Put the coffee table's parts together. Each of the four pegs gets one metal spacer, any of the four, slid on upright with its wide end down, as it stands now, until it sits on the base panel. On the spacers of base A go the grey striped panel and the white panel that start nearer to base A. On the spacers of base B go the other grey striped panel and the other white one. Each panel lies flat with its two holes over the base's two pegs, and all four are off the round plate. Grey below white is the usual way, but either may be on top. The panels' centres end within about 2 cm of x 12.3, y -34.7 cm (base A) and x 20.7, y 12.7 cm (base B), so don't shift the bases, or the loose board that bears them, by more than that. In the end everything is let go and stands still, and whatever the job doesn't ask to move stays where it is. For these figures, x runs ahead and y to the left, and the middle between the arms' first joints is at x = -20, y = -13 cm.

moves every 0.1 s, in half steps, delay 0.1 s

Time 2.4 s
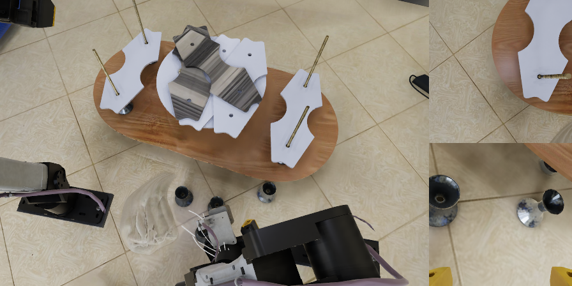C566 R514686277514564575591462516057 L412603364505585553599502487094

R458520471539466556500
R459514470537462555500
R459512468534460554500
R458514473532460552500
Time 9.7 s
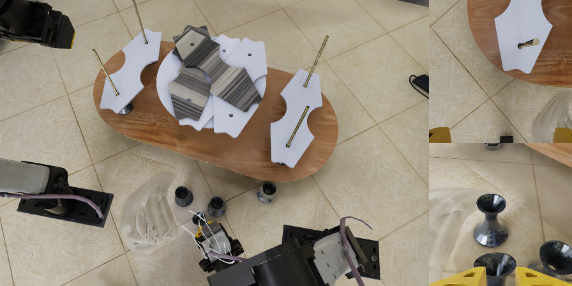C566 R497687283459535585589493545016 L426616355503594534598504482057

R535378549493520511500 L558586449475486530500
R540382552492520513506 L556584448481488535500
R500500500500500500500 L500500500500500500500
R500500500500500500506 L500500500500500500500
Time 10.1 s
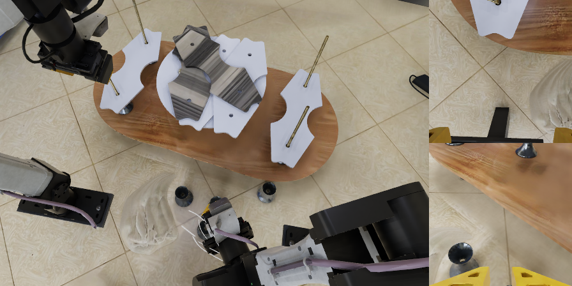C566 R500669290466534588593501536011 L436629347491598520597513479057

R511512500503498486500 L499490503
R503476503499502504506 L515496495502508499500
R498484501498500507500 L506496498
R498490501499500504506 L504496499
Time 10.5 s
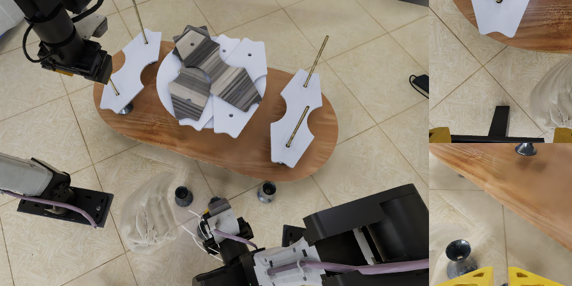C566 R502672289468535588592491537006 L435628347492598521597513479057

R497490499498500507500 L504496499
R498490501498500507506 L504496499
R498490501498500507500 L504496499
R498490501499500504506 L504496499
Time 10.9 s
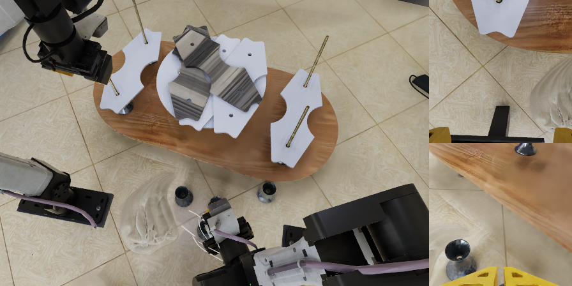C566 R502672289468535588592492537001 L435628347492598521597513479057

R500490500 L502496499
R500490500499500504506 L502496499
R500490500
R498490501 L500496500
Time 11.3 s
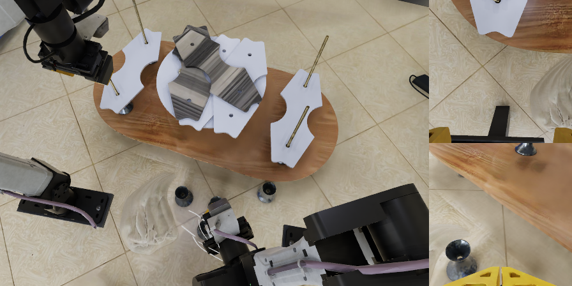C566 R502672289468535588592492537000 L435628347492598521597513478057

R498490501
R498490501
R499506479510492492540
R498522458522482479540
R492532424519476493536
R483528404511474517517
R483532406494482543507
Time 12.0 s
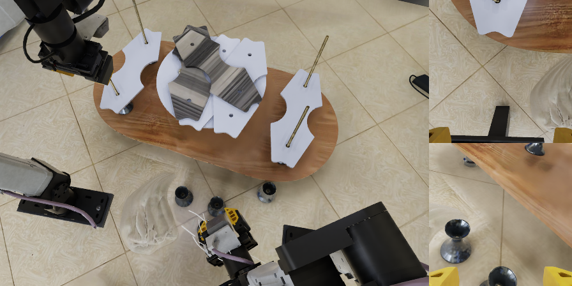C566 R502678280460531586585477548056 L435628347492597521597513478057

R492542418481490554500
R498556448476504547500
R495562470473514537500
R493560488474518528500
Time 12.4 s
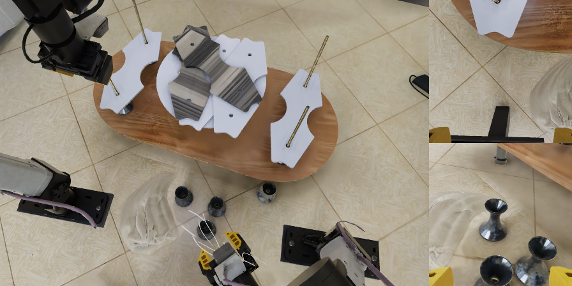C566 R502686271452528583585490552056 L435628347492597521597513478057

R494560494477518519500
R492552503483512511500
R491548510488508507500
R493538517496504499500
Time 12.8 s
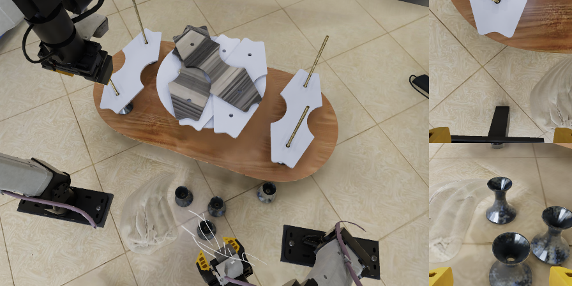C566 R499696270455532583589508545056 L435628347492597521597513478057

R501534521503500490500
R508524516506498487500
R516514514507498485500
R514508510506500487500
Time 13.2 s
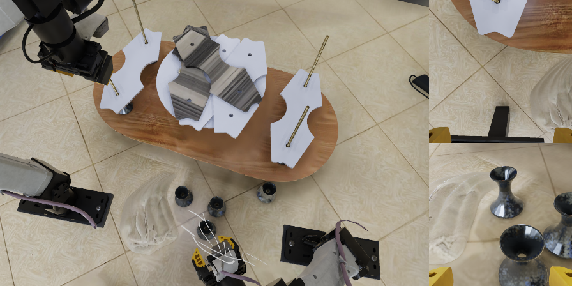C566 R498699271455533583589508545056 L435628347492597521597513478057

R512506509504500492500
R511506507502500495500
R509506507
R511506507502500495500
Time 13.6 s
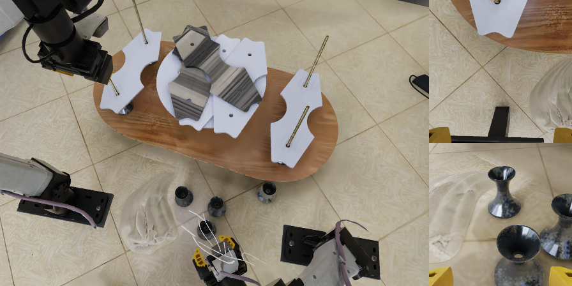C566 R498699271456533583589507545056 L435628347492597521597512478057

R511506507502500495500
R512520521504500492500
R514536533505500490500
R521544546510500481500
R523542547514498474500
R519528534512496474500
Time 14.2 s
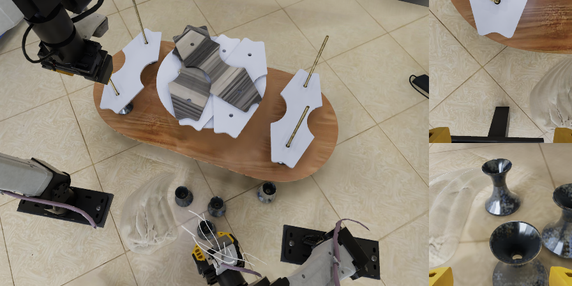C566 R497705276456533583590512543056 L435628347492597521597512478057

R515524529513496476500
R506524523508496482500
R508524523508498482500
R512522521508498480500
